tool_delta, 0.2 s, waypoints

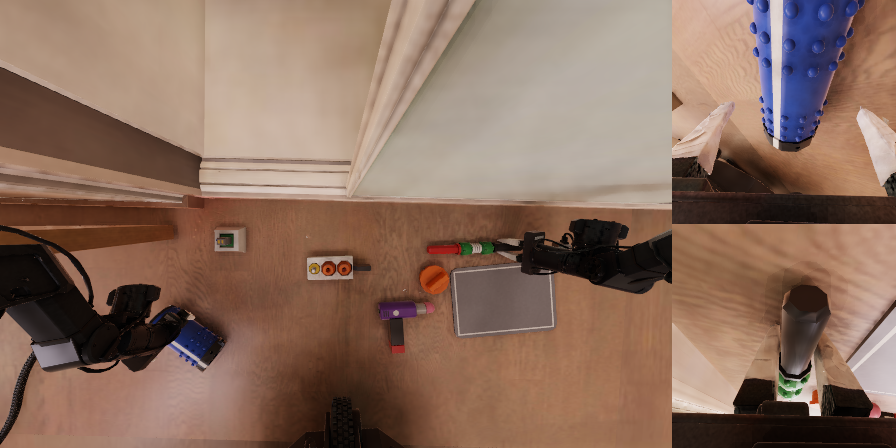R 488 590 -86, -32 94 11, 5 13 -99, 25. L -415 504 -306, -16 86 -48, 51 49 71, 99. Camera 605, 0 100 -3, 100 0 0

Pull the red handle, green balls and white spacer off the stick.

R499499498500500500475 L495508497496502515463
